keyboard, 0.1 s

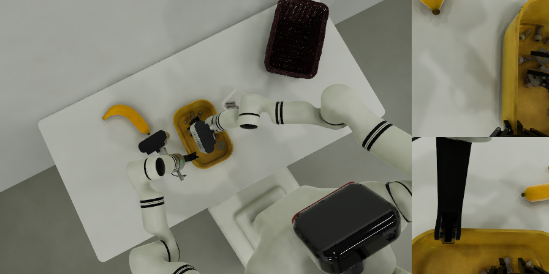R -53 963 123, -53 85 -4, -40 -21 89, 22. L -54 957 18, 28 95 9, 85 -29 44, 9. Camera 1007, 0 99 10, 100 0 0

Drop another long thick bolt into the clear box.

R> r1 x1 L> x4
